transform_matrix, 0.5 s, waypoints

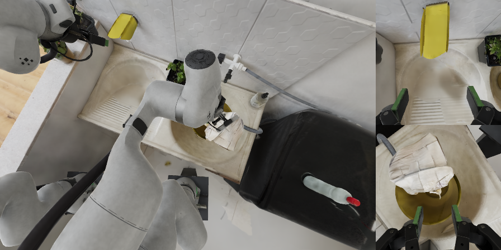R 375 -418 298, -17 -20 -96, -64 76 -5, 50. L 646 44 417, 45 -16 -88, -35 -94 -1, 91. Camera 232 -336 929, 16 3 -99, 4 -100 -2
right matrix: -0.747 -0.643 -0.167 0.375 -0.613 0.764 -0.202 -0.418 0.258 -0.049 -0.965 0.298; gripper: 0.050
left matrix: 0.820 -0.353 0.451 0.646 -0.312 -0.936 -0.165 0.044 0.480 -0.006 -0.877 0.417; gripper: 0.091

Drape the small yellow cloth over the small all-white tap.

right matrix: -0.747 -0.644 -0.167 0.375 -0.613 0.764 -0.202 -0.418 0.258 -0.049 -0.965 0.298
left matrix: 0.818 -0.341 0.464 0.649 -0.296 -0.940 -0.169 0.048 0.493 0.001 -0.870 0.418
